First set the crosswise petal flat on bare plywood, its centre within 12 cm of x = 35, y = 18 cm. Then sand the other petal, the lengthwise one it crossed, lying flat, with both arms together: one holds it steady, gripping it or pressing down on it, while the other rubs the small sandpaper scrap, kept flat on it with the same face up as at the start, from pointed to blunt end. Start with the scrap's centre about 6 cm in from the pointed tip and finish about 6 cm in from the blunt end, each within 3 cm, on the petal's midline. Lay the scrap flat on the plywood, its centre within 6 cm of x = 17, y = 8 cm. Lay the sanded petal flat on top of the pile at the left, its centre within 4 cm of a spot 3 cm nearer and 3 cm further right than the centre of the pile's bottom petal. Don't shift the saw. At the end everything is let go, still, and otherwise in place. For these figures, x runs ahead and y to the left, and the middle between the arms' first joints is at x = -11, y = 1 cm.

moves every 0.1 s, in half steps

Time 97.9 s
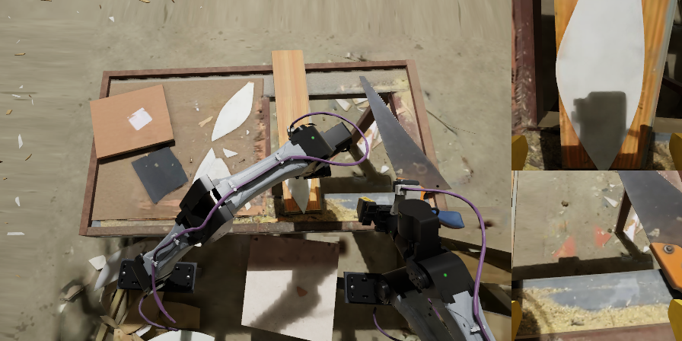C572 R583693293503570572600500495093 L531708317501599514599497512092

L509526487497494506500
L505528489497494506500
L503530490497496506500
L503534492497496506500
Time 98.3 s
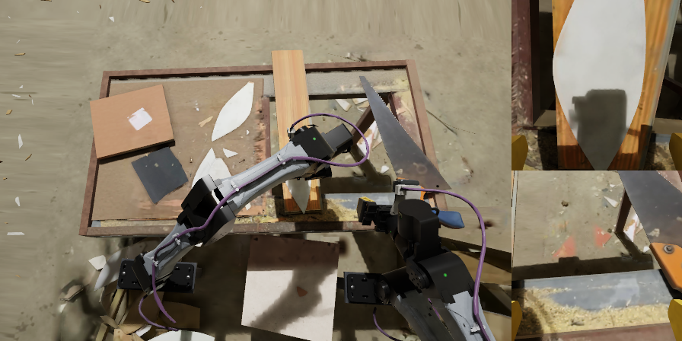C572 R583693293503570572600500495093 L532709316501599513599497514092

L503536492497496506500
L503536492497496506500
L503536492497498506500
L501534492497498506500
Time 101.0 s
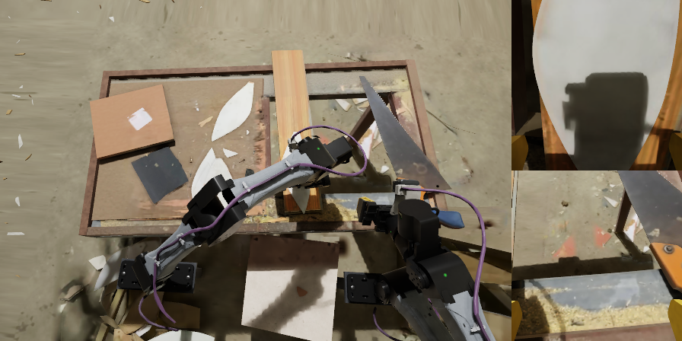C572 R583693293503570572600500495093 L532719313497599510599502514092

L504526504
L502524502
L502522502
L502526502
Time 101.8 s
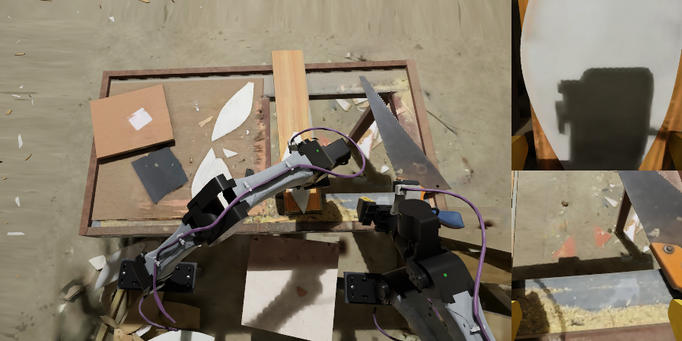C572 R583693293503570572600500495093 L533722313498599510599501514092

L500514502
L500514502
L500514500
L500508500
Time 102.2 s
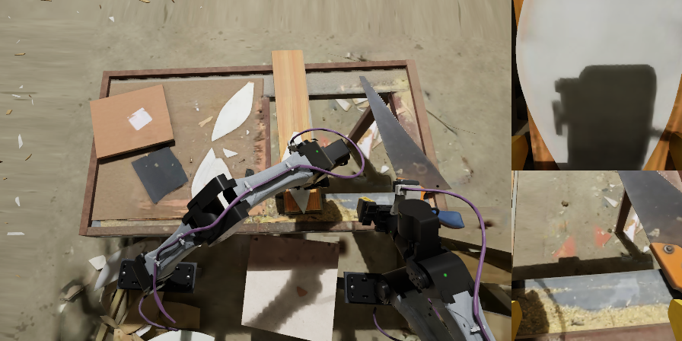C572 R583693293503570572600500495093 L533723313498599510599500514092

L500506500
L498506500
L498506500
L498506500
L498506498
L498506498
L498506500
L498506500
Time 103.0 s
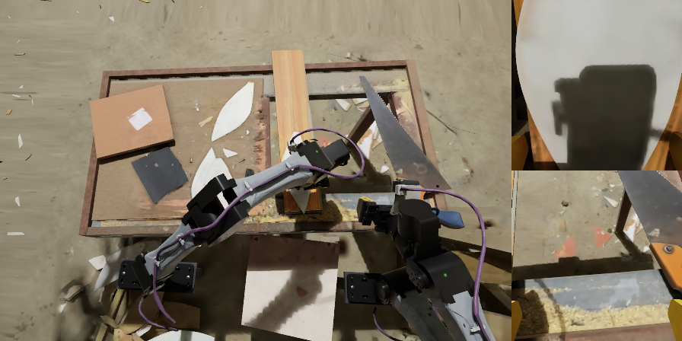C572 R583693293503570572600500495093 L533723313498599511599500514092

L498506498
L498506498
L498506500500500500495
L498506500500500500495
L498506498500500502490
L496504498500500502490
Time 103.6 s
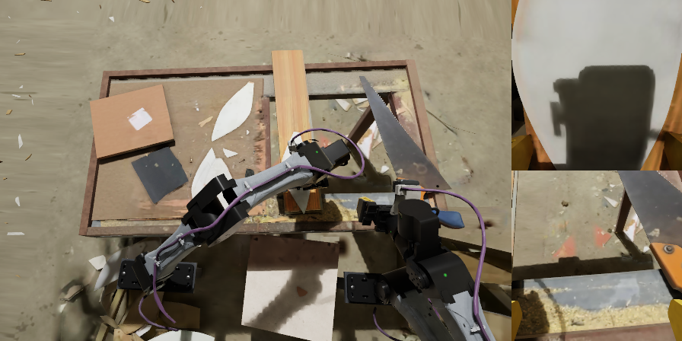C572 R583693293503570572600500495093 L533723313499599511599499514083

L494504499500500502490
L494504499498500502490
L494504499498500502490
L496504498498500502490
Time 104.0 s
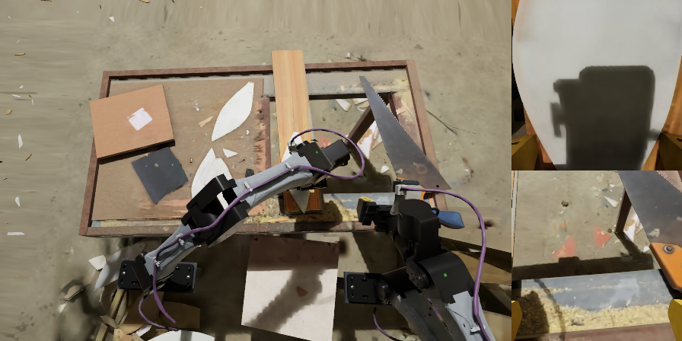C572 R583693293503570572600500495093 L533723313499599511599499514078

L496504498498500502495
L496504498498500502495
L496504500500500502495
L498504500500500502505
L498504500
L498504500
L498504500
L498504500
L498504500
L498504500
L498504500
L498504500
L498504500
L498504500
L498504500
L498490500502500500500
L498478500502500498500
L498442500505500491500
L500406500509500487500
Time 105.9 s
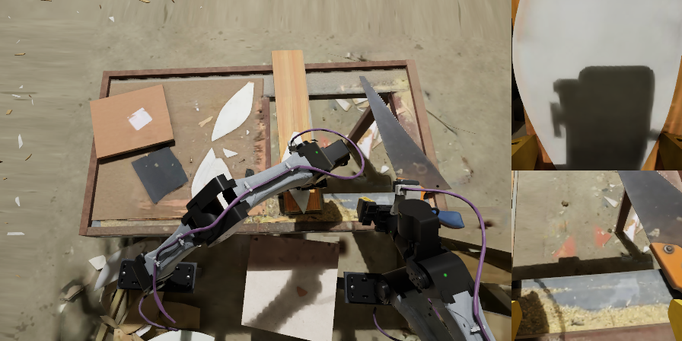C572 R583693293503570572600500495093 L533723313499599511599499514078

L471382493505500491500
L446358487503502494500
L448368487503502494500
L434394482502502496500
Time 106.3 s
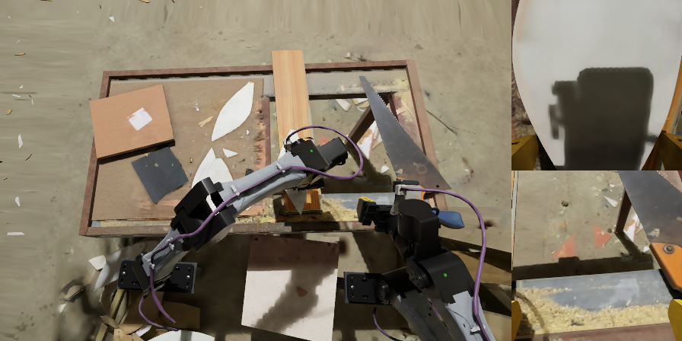C572 R583693293503570572600500495093 L529713310500599512599498514078

L420428484
L402448480498502500500
L437444494501502494500
L452434501505504485500
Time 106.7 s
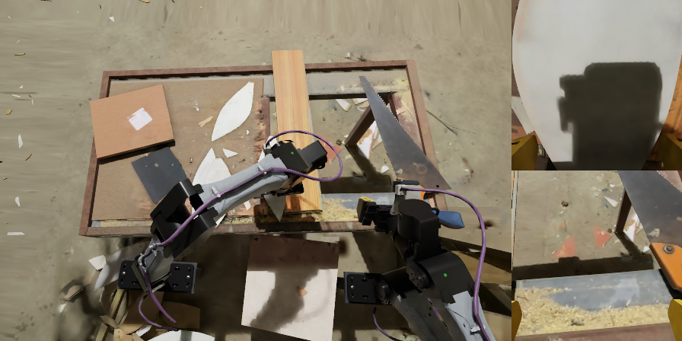C572 R583693293503570572600500495093 L514713306492599507599507515078

L452436499506506483500
L429442489505506487500
L454440499507504485500
L458442500507504485500
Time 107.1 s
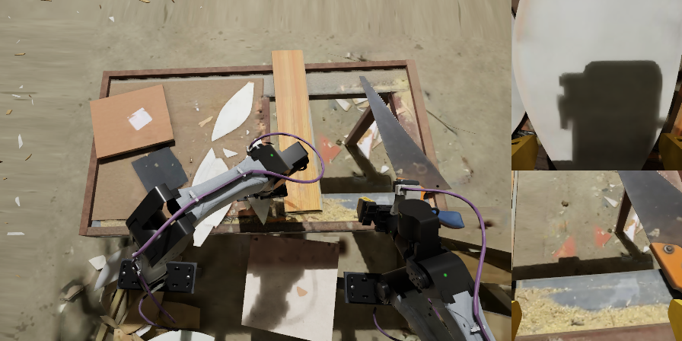C572 R583693293503570572600500495093 L503712303491599506599508515078

L451448497507506485500
L431454489503506488500
L451450497505504487500
L456450498505504485500
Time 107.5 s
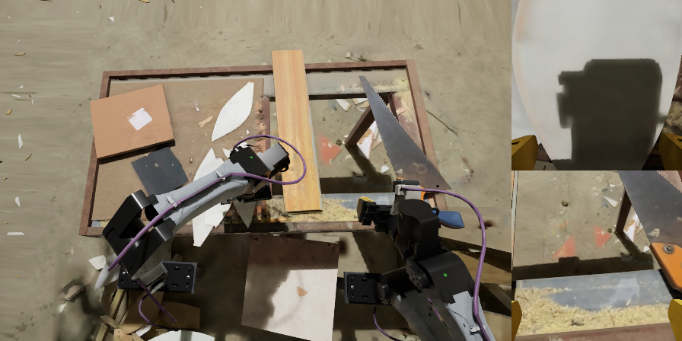C572 R583693293503570572600500495093 L492711301490599504598509515078

L449454493505506487500
L426458483503506490500
L449456493505506487500
L451458495505506487500
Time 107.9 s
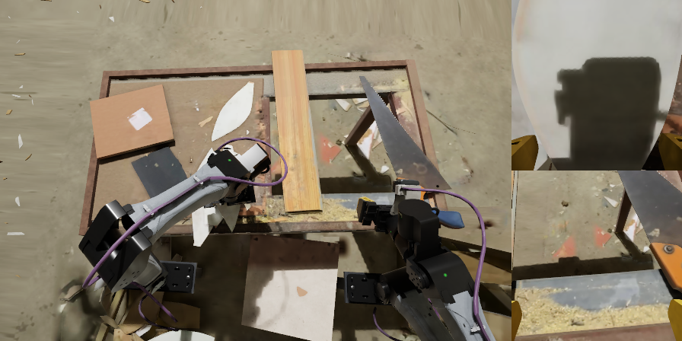C572 R583693293503570572600500495093 L482710298489599503598510514078

L445464491505506489500
L428470483503506492500
L441488488503506492500
L463504496503508492500
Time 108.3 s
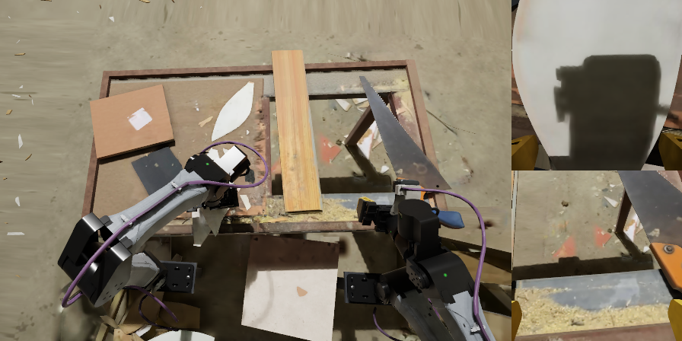C572 R583693293503570572600500495093 L470712294488599500598512514078

L482518500503508492500
L497504508507508489500
L508500515509506489500
L512500519511504487500
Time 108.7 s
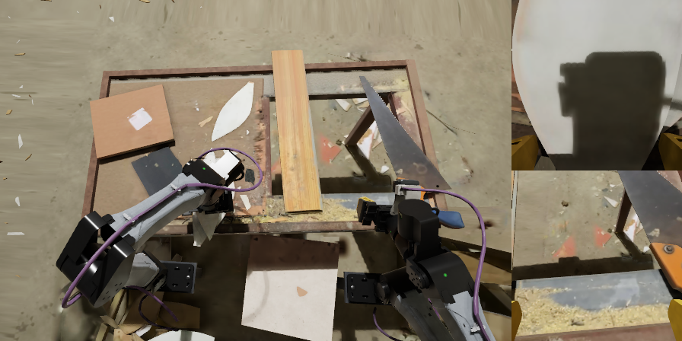C572 R583693293503570572600500495093 L468717293487599499598513512078

L512504517509502489500
L509504513507502489500
L512496515507502489500
L512496515507502489500
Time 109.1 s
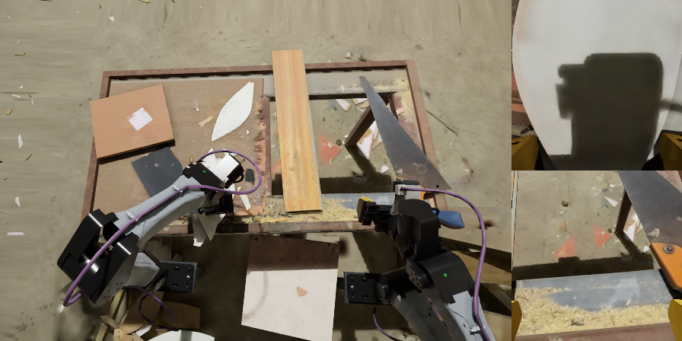C572 R583693293503570572600500495093 L468720293488599500599512512078

L512496515505502491500
L509494513505502491500
L509494513505502491500
L507496509503502492500
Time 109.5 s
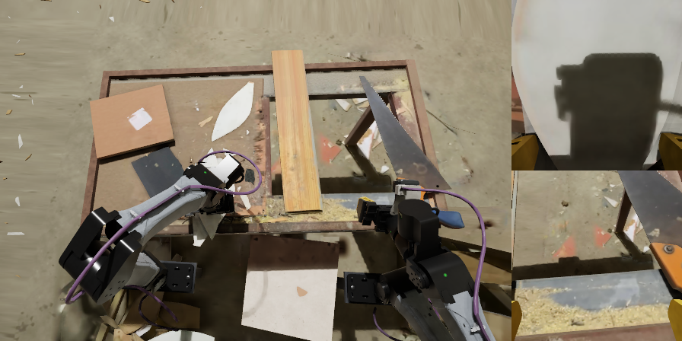C572 R583693293503570572600500495093 L468722294489599501599511512078

L507494509503502492500
L507492509503502494500
L505492510503502494500
L507492509503502494500
L507492509503502494500
L507492509503502494500
L507492509503502494500
L505492510503502494500
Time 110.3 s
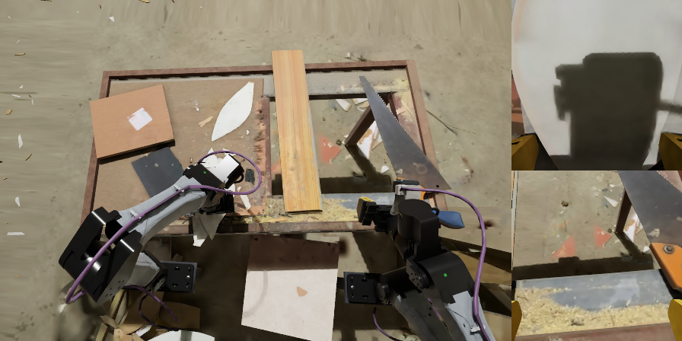C572 R583693293503570572600500495093 L468722294489599501599511512078

L505492508504502496500
L505492508
L505492506
L505492506
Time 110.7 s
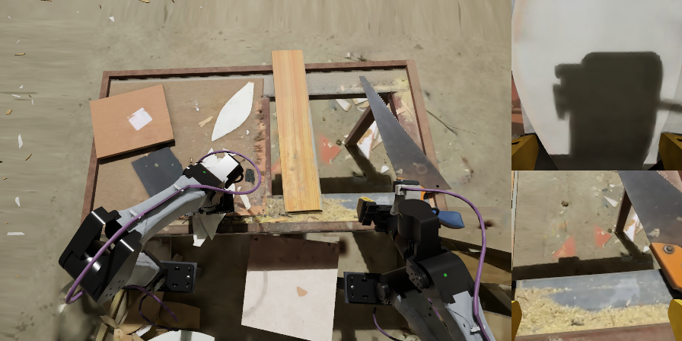C572 R583693293503570572600500495093 L468722294490599501599510511078

L505492506
L503492506
L503492506
L502492504
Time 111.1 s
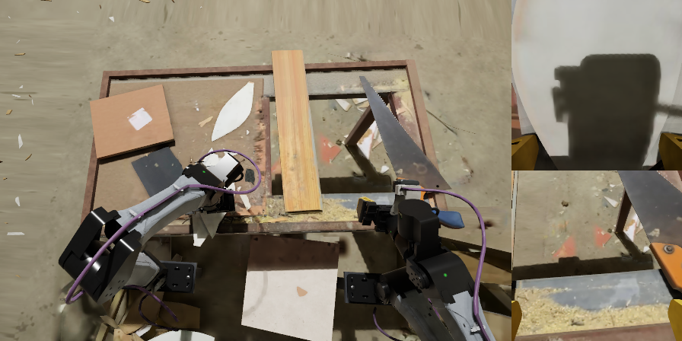C572 R583693293503570572600500495093 L469722295491600502599509511078

L500492500
L500492498
L500494498
L498496496
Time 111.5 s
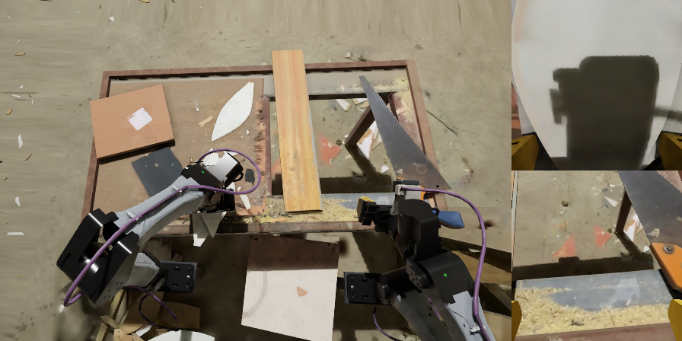C572 R583693293503570572600500495093 L469721295492600503599508511078

L498498496
L498498496
L498498496
L498498496
L498498496
L498498496
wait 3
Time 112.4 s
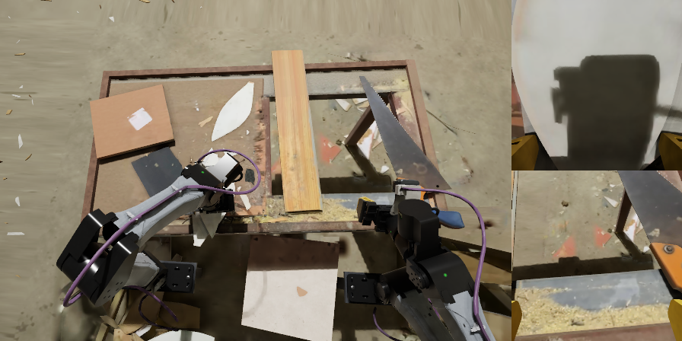C572 R583693293503570572600500495093 L469721295491600503599508511078

hold
hold
hold
L502500502500500498514
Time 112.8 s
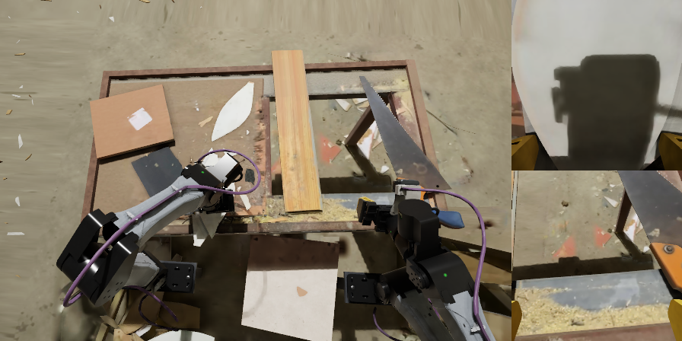C572 R583693293503570572600500495093 L468721295491600502599509511080

L502500502500500498513
L502500502500500498508
hold
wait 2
L502486504506500495500
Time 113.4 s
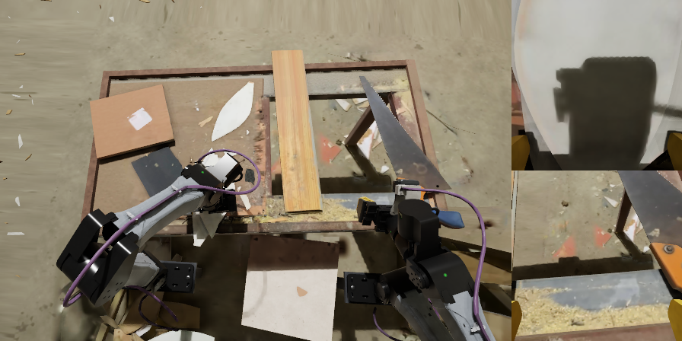C572 R583693293503570572600500495093 L469721295491600502599508511090

L502472504509500493500
L499434506521502490500
L494406505529504491500
L473384515534508497500
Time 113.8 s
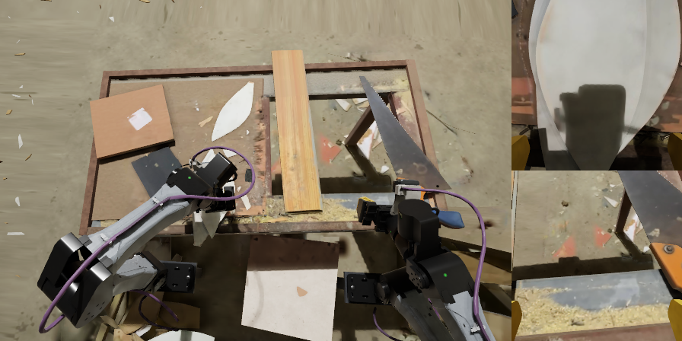C572 R583693293503570572600500495093 L469710296500599514599498511090

L452376527539510504500
L435386535537512512500
L423396538536512519500
L435424533526510520500
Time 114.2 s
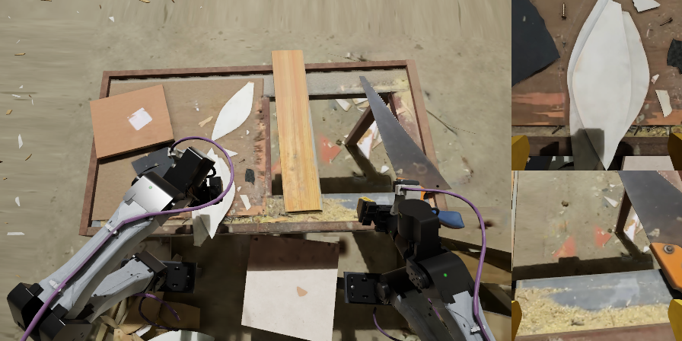C572 R583693293503570572600500495093 L464692300504595531599493507090

L450446525520510518500
L470474517512508515500
L481488514507506513500
L489492513507504511500
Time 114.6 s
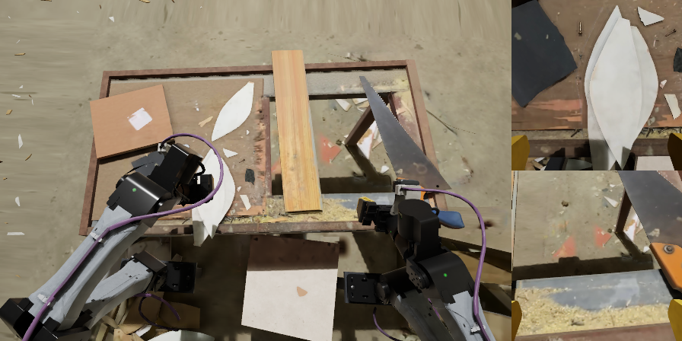C572 R583693293503570572600500495093 L458687301501593536600497504090

L493492515509502509500
L494492517509502507500
L496492517509502507500
L497494514507502505500
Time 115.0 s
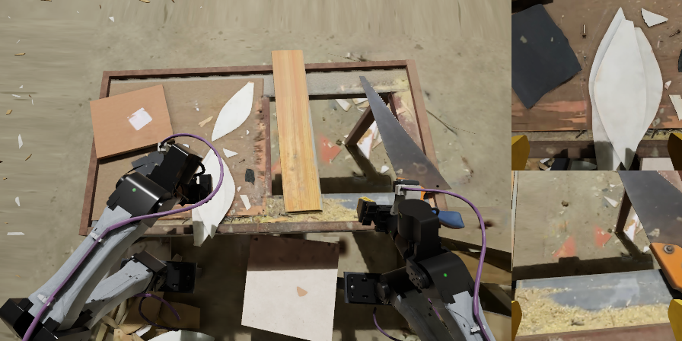C572 R583693293503570572600500495093 L457686301499593537600500503090

L499496510504500504500
L501498508
L503500506
L503502506
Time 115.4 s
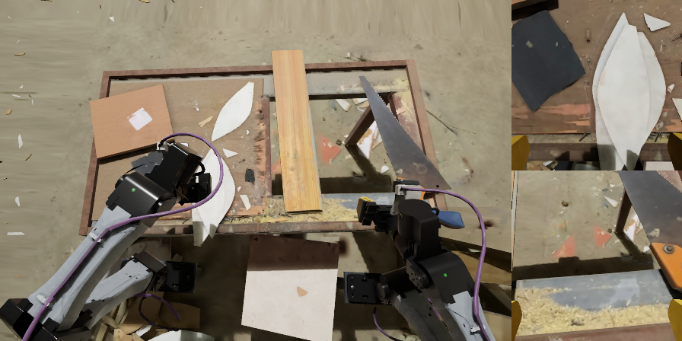C572 R583693293503570572600500495093 L457686302498592539600501503090

L504502504
L504502504
L504502504
L502500504
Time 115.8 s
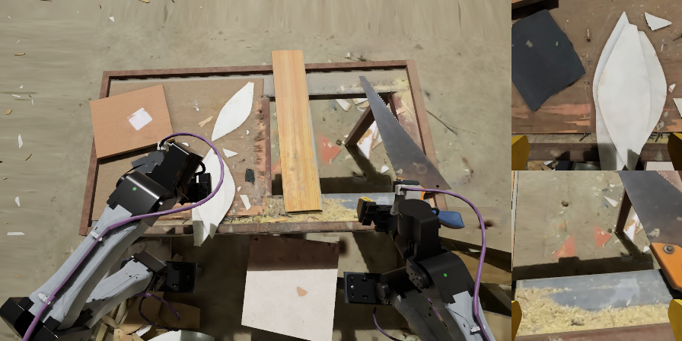C572 R583693293503570572600500495093 L457686302497592538600502503090

L502500504
L504500504
hold
hold
hold
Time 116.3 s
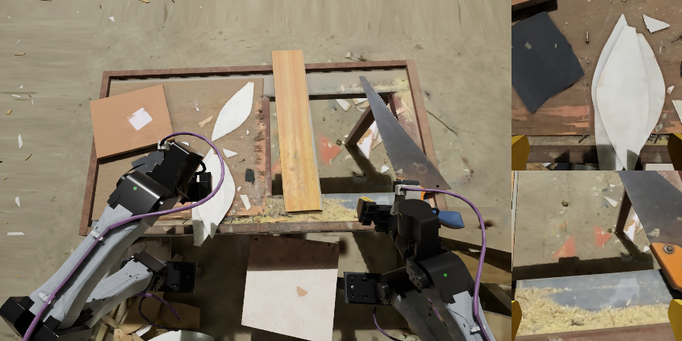C572 R583693293503570572600500495093 L457686303498592539600501503090

hold
hold
hold
hold
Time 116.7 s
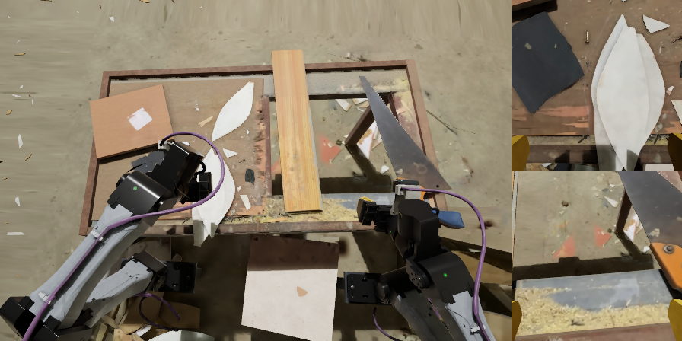C572 R583693293503570572600500495093 L457686303498592539600501503090

hold
hold
hold
hold
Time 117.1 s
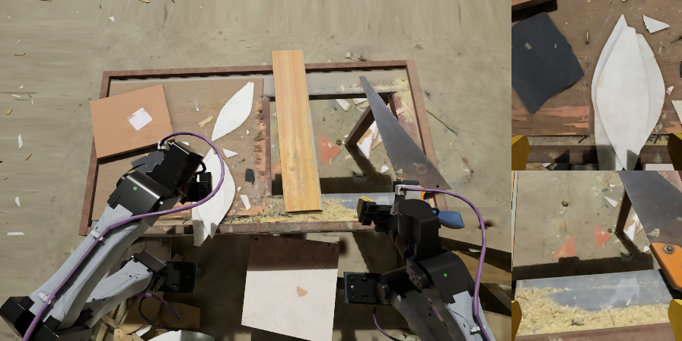C572 R583693293503570572600500495093 L457686303498592539600501503090

hold
hold
hold
hold
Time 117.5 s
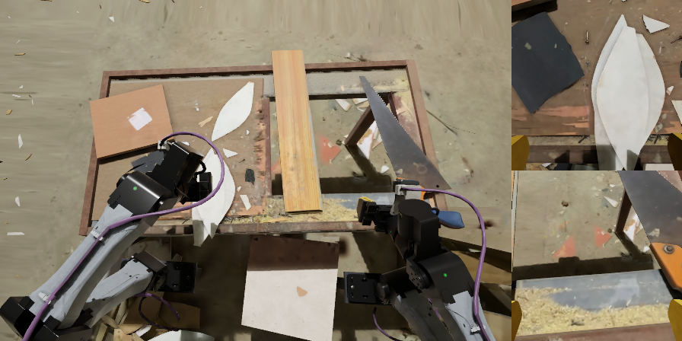C572 R583693293503570572600500495093 L457686303498592539600501503090

done
